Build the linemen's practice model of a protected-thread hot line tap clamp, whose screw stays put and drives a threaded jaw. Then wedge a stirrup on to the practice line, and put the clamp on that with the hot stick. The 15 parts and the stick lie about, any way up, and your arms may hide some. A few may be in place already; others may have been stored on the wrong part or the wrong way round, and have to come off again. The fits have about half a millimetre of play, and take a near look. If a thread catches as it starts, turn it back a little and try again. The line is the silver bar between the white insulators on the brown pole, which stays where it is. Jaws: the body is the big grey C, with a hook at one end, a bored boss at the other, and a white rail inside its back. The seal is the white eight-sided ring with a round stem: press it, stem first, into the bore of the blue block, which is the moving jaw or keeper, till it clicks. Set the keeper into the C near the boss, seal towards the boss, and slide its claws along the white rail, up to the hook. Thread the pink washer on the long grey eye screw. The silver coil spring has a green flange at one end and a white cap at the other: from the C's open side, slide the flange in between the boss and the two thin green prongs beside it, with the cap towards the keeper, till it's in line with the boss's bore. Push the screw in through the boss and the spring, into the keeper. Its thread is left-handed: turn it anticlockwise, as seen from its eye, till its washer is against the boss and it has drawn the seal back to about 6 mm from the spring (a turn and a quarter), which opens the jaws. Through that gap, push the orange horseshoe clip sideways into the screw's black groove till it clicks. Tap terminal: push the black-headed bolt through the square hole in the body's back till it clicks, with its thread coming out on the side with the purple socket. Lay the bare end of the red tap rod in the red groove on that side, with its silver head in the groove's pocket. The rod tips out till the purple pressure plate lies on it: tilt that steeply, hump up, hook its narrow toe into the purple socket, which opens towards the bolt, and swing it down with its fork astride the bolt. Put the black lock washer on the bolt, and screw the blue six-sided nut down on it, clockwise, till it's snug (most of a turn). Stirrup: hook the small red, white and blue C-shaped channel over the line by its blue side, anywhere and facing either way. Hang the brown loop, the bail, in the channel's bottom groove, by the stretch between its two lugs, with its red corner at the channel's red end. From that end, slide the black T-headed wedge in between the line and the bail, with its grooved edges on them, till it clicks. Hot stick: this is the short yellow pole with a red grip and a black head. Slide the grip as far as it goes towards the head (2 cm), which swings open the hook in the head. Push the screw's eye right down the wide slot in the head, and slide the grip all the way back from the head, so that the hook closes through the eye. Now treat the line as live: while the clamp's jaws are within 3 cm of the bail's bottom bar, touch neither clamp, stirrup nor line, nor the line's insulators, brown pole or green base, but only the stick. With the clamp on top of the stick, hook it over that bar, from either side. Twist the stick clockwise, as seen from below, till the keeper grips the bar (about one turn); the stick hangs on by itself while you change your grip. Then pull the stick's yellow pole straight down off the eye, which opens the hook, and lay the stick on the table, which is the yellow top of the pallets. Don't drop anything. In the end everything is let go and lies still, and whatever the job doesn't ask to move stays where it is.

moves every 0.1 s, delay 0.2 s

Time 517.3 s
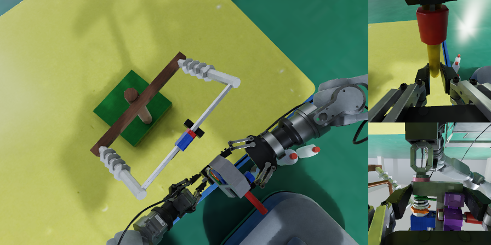C579 R513652247419517444557502418076e654594296 L511704252564550558567501426016e471639123

R501504500
R501503500
R501503500
R501503500
R501503500
R501502500
R500502500
R500502500
R500502500
R500502500
R501502500
R501502500
R501500500
R501498500
R501496500
R501494500
R500494500
R500493501
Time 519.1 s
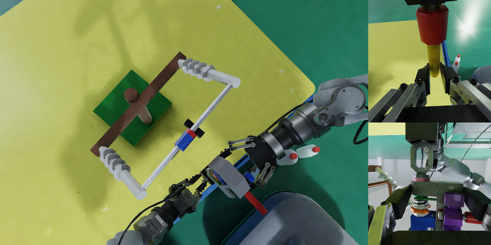C579 R513652247419518444557502418076e654593296 L512704252564550558567500425016e471639123

R500494501
R500494500
R499494500 L499502499
R499494500
R499493500 L500502499
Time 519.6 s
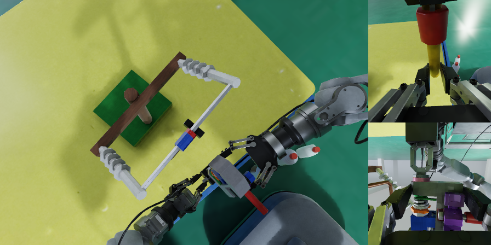C579 R513652247419518444557502418076e655593296 L512704252565549558567501425016e471639123

R499493500
R499493500
R499493500 L499502499
R499493500 L499502499
R499494500
R499496499
R500497499
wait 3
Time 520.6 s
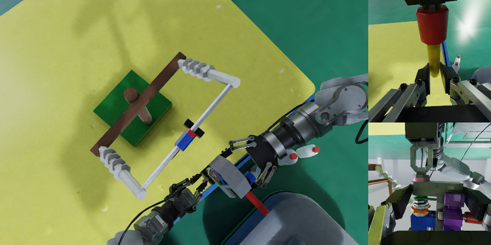C579 R513651247419518444557502418076e655593296 L512704252565549558567501425016e471639123

hold
R500500500
R500501500501501500490
hold
R501502499
R501503500
R501504500
R501505500
R500505500
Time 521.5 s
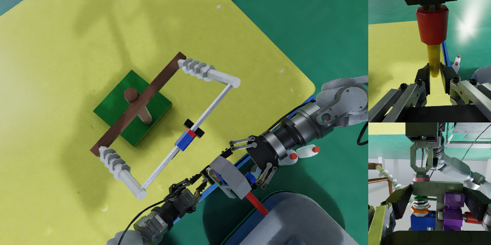C579 R513651247419518444557503418076e655593296 L512704252565550558567501425016e471639123

R500505500
R500506500
R500506500
R500506500
R500504500
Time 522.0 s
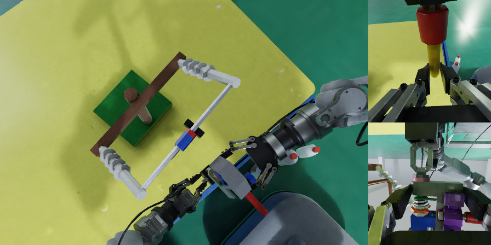C579 R513652246419517445557503418076e655593296 L512704252565550558567501425016e471639123

R500504500
R500504500
R501504500
R501503500
R500503500
R500503500
R501503500
R501503500
R500503500
R500503500
R501503500
R501503500
R500499500
R500495500
R500494500
R500495500
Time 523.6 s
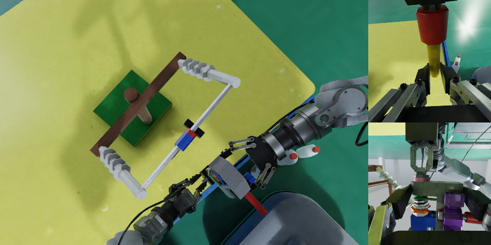C579 R513652246419518445557503418076e655593296 L512704252564550558567501425016e471639123

R501498500
hold
hold
hold
hold
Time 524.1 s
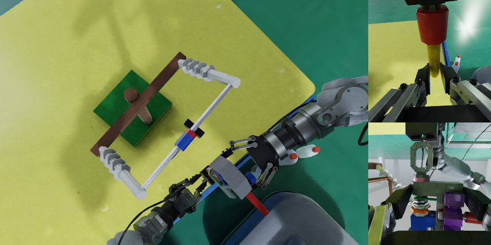C579 R513650246419518445557503418076e656593295 L512704252564550558567501425016e471639123

R500501500
R500502500
R500503500
R500503500
R500504501
R500504501
R500504501
R500503500
R500503500
hold
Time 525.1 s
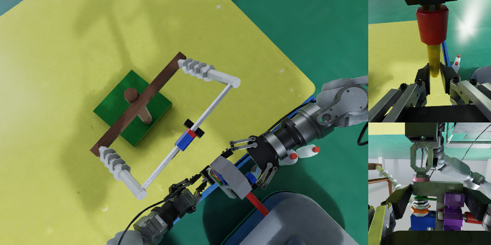C579 R513651246419518444557503418076e656593295 L512704252564550558567501425016e471639123

hold
R500502500
R500503500
R500503501
R500503501
R500503500
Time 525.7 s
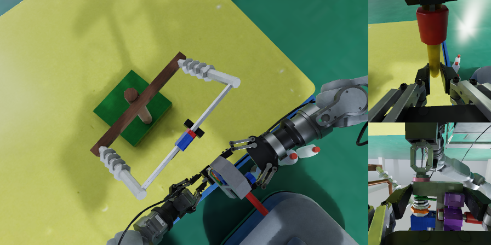C579 R513652246419518445557503418076e655593296 L512704252564550558567501425016e471639123

R500503499
R500502500
R500502500
hold
hold
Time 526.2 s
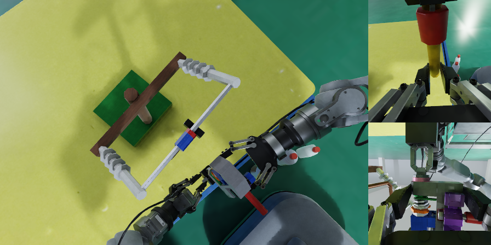C579 R513653247419518445557503418076e655594296 L512704252564550558567501425016e471639123

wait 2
R500503500
R500506500
R500508500
R500507500
R500507500
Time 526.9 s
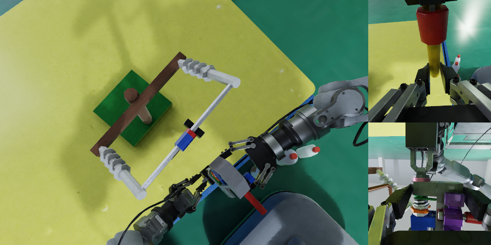C579 R513655246419518444557503418076e654594296 L512704252564550558567501425016e471639123

R500507500
R500506500
R500504500
R500502501
R500502501
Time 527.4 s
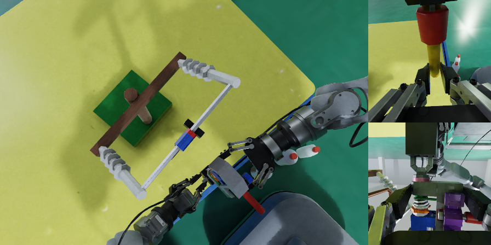C579 R513657246419517444557503418076e653595297 L512704252564550558567501425016e471639123

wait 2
R501503500
R501504500
R500506500
R500507500
R501507501
R501506501
R501507501
